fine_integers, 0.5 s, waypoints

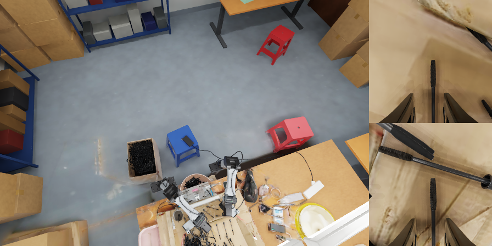R 330 -117 161, 4 -17 -98, -92 -40 3, 29. L 314 157 164, 18 6 -98, 39 -92 1, 29. Camera 236 -154 1726, -40 13 -90, 31 95 0
33005,-11668,16123,25196,-16510,1991,2855,31437,15670,16353,-30409,-6202,-2895,2854

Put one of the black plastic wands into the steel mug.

32861,-12381,16188,25295,-16575,2135,2948,31407,15441,14987,-30398,-6044,-2397,2964
